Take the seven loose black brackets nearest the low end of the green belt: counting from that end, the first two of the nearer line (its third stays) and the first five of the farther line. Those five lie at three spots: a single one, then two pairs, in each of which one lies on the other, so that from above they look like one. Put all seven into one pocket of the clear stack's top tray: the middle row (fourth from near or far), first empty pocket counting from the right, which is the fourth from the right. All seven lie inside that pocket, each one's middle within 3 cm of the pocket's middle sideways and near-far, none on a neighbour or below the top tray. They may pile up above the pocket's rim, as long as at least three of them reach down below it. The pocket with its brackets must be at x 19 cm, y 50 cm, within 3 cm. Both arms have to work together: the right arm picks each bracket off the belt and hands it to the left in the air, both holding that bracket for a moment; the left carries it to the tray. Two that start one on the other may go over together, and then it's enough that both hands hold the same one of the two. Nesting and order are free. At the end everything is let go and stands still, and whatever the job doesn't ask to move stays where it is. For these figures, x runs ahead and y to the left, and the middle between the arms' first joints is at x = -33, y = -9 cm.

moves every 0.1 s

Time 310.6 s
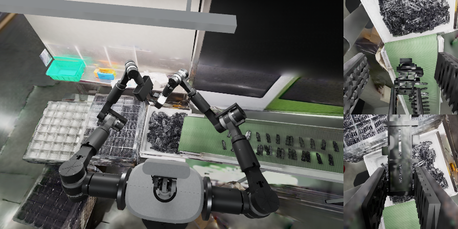C560 R487753416469594514541499591022e577718363 L476752420531594486540500592056e411743385

R496497500 L504498498
hold
hold
hold
L499500501500500500483
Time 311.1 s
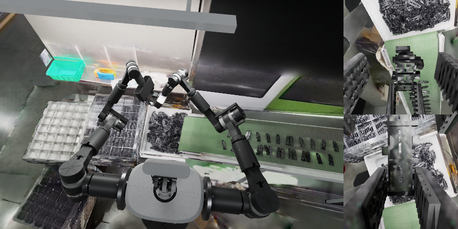C560 R487753416469594514540499592022e577717363 L477751420532594486540500592051e412743385

L499500502500500500483
L499500503500500500493
L499500502
L499499501500500500460
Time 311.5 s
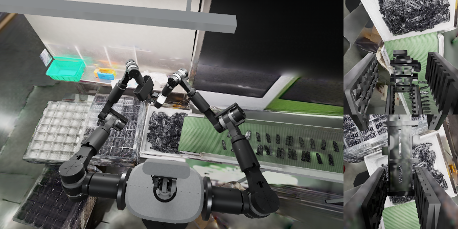C560 R487753416469594514540499592022e577717363 L476751421531594486540500592032e412743385

L500500500500500500460
L500500500500500500478
L500500500500500500479
L500500500500500500479
L500500500500500500479
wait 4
R500500500500500500526
R500500500500500500526
